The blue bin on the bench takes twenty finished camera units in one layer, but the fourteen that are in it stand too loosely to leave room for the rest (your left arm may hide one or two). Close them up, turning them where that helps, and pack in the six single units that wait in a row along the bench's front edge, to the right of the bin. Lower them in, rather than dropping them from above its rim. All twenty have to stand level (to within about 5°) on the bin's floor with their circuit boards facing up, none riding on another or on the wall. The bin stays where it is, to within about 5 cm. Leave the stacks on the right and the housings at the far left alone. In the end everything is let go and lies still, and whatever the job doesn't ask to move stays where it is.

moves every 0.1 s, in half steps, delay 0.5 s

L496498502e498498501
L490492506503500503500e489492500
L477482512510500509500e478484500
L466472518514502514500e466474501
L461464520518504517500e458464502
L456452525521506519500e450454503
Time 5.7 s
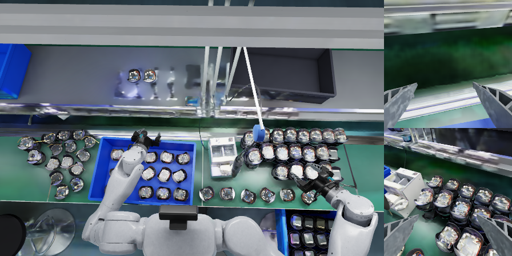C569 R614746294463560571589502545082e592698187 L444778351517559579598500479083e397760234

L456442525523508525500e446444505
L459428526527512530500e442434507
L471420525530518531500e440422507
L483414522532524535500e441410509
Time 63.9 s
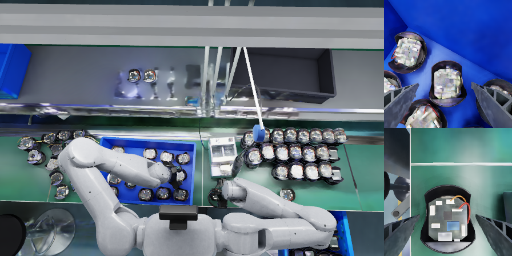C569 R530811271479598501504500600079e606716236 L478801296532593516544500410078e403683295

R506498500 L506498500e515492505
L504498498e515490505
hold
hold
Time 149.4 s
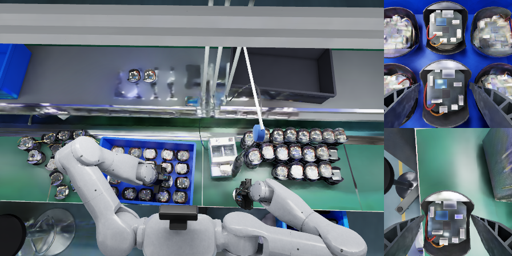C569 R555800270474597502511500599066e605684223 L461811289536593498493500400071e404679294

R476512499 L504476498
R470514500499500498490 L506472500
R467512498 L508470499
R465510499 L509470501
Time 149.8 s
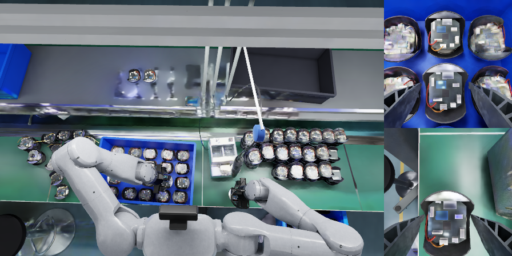C569 R550801270474596501504500600066e606689225 L461807289536593497492500400070e404676292

R468512500500498500490 L513472501500500500511
R470514500501498497490 L516474502500500500511
R467512498 L517476499500500500506
R467512498500498500490 L519476499
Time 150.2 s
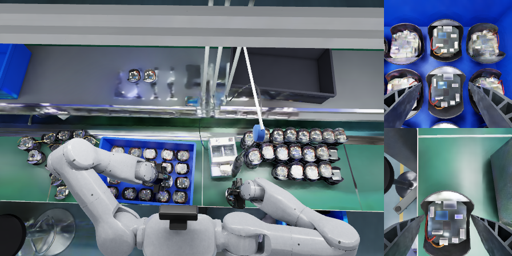C569 R546803270475597501505500600066e607693227 L462802289536593497493500400070e404672290

R478508498 L513484499
R478508498 L513482499
R478510498499500498490 L514480498
R473512498 L519476499
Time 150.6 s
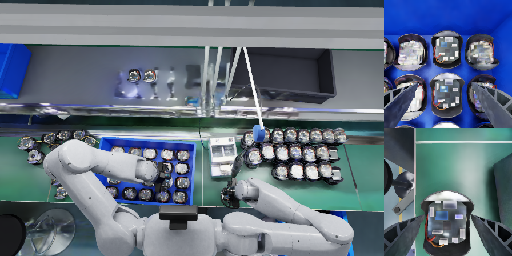C569 R541806271477597501504500600066e607700230 L465797289536593497493500400080e404668288

R471512497 L517476499
R473514498 L518474501
R474514500499500498490 L518474501
R474514500 L519476499
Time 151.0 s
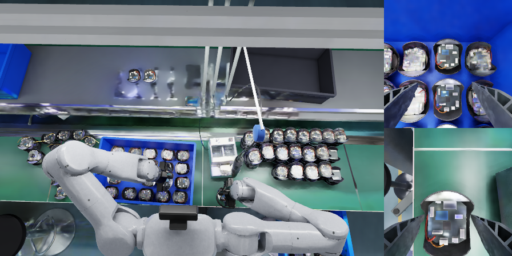C569 R537807271478597501504499600066e607705233 L468793289536593498494500400080e404666287

R470514500 L519476499
R480510499 L513484499
R488504498500498500515 L511484500
R497502499500500500515 L514480497
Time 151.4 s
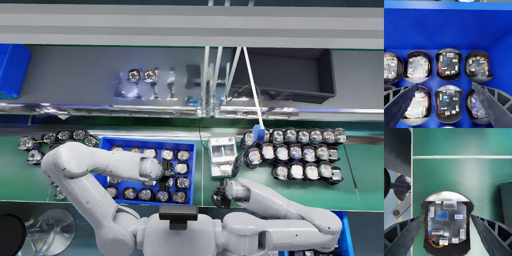C569 R532810271479598501504500600066e607712235 L472788290536593498494500400080e405663286

R499502498500500500512 L519476499
L513484499
R510496498501500502500 L512486497
R521492498500500506500 L516486496
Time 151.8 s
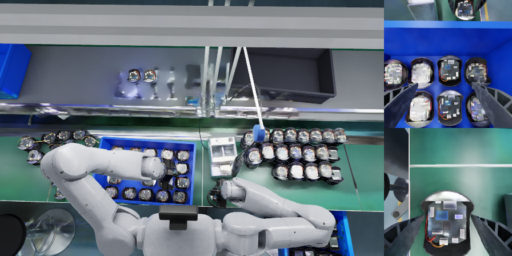C569 R528812271479598501504500600066e606717238 L475784290536593498493500400080e406661284

R532488498500500506500 L522482495
R537488500500502506500 L522482495
R535488501500502506500 L523482497
R535492501500502504500 L521484498
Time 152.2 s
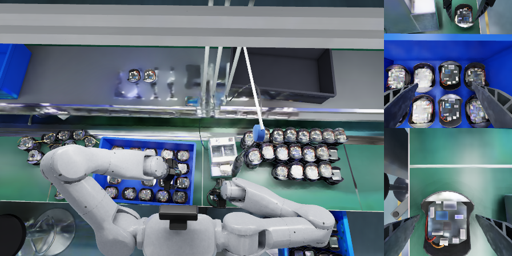C569 R528812271478598501504500600079e606716237 L478781290536593498493500400080e407659284

R534492499500500504500 L523488497
R535492501 L526492494
R537490500501502502500 L527494491
R532490500500502504500 L526496489
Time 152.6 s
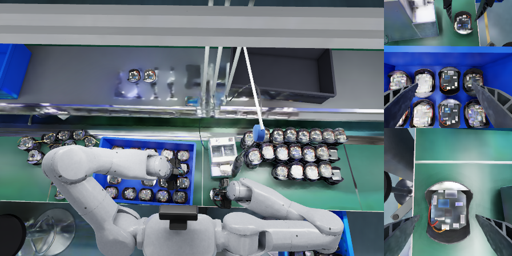C569 R532809271472596501503500600079e607708234 L482778290536593497494500400080e409657283

R537492500 L525496492
R535492501501502502500 L525496492
R530492500 L525498492
R530494500 L526500489
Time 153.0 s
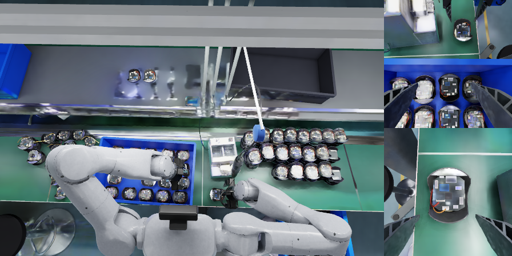C569 R538807270468595501503500600079e607700230 L487775289536593498493500400080e412656284

R528494499 L528502489
R528492499 L527502487
R530492499 L527502487
R528494499 L524502490
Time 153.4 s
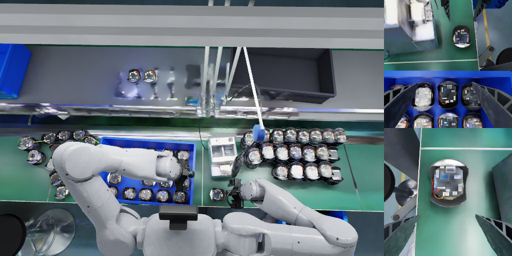C569 R543805270465594501503500600079e607694228 L492774288536593498493500400080e416656286

R528494499 L524504490
R529492501 L525506487
R532490500 L526508485
R532488500e494486481 L525508487
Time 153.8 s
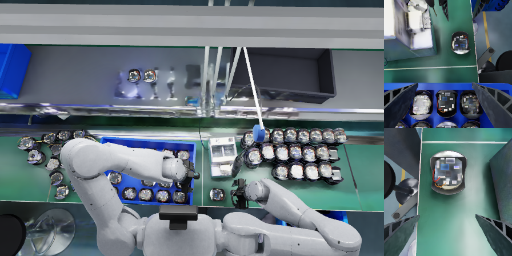C569 R548804270465594501503500600079e606689226 L498774286536593498493500400080e421657288

R532490500e494488481 L525508487
R530488505 L523512488
R531486502 L521516487
R530484500 L520518485
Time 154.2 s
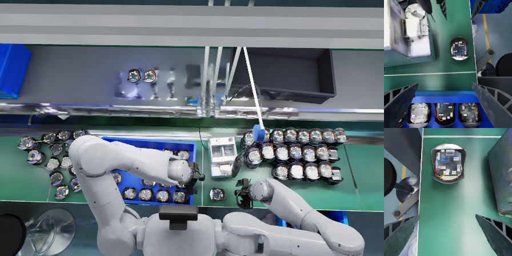C569 R553802270465594501503500600079e605686224 L503774284536593498494500400080e426657290

R531484502 L522518485
R529484503 L522518485
R529486501 L521516487
R529484501 L518520486
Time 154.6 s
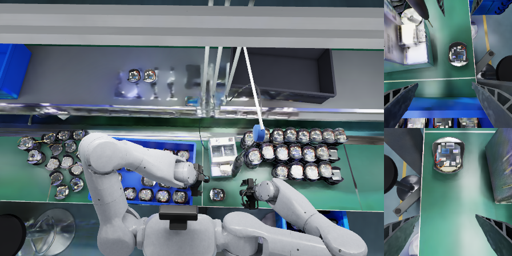C569 R558800269465594501503500600079e604683221 L508776283536593498493500400080e432659292

R529484501 L518522486
R529482503 L517524484e535512507
R529482501 L518524486e535512505
R529482501 L514526488
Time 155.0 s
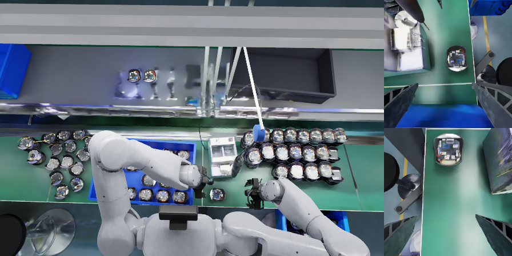C569 R564797269465594501503500600079e603679219 L512779281536593498493500400080e437662295

R527486502 L513522488
R525486503 L513522488
R525484503 L514524488
R527482502 L516526487
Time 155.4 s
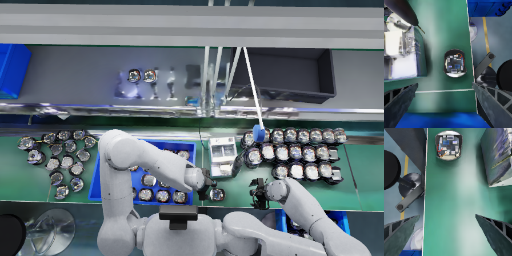C569 R569794269465594501503500600079e601676217 L516783279536593498493500400080e443665296

R527484502 L516526487
R527484502 L514524488
R524486501 L512522487
R522486502 L511520489
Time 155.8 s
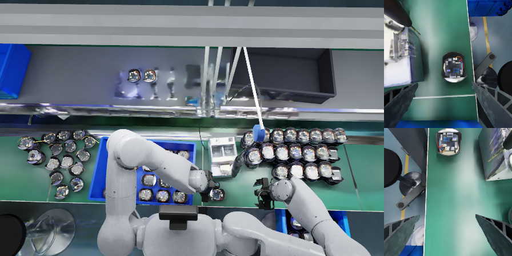C569 R573791269465594501503500600079e600674215 L520787277536593498493500400080e448668297

R513492501 L505514491
R514492503 L506512493
R513490501 L508514492
R516490502 L508516492
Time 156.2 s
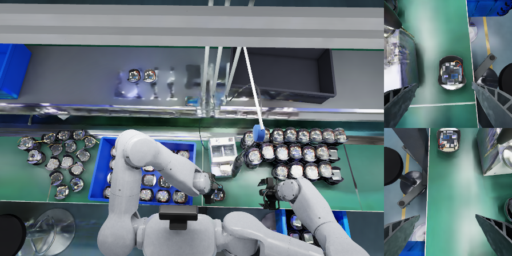C569 R578788269465594501503500600079e599672214 L523792275536593498493500400080e453672299

R514490503 L507516491e507522506
R514492503 L506514493e505520507
R512492502 L507510491
R511492500 L506508493
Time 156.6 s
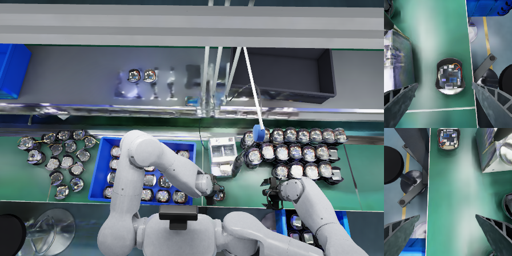C569 R580786269466594501504500600079e598671213 L525794274536593498493500400080e456675299

R510494502 L505508491
R510494502 L503510492
R510494502 L504510494
R509494501 L504510494
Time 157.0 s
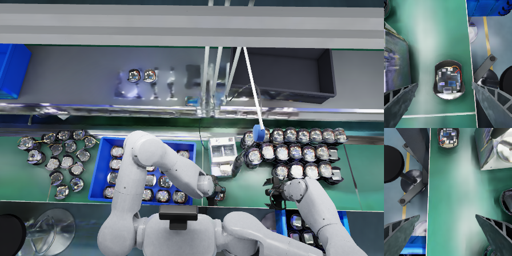C569 R583784269466594501504500600079e597670213 L527797273536593498493500400080e458678300

R509494501 L504508494
R509494501 L504508494
R510494502 L504510494
R510494502 L502510495
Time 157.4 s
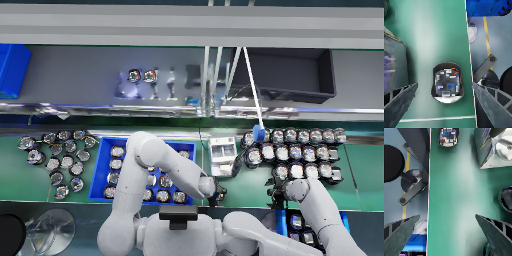C569 R585783268466594501504500600079e597670212 L528798272536593498493500400080e459679300

R510494502 L502510495
R509494501 L502510495
R505494502 L502506495
R503496503 L498504496
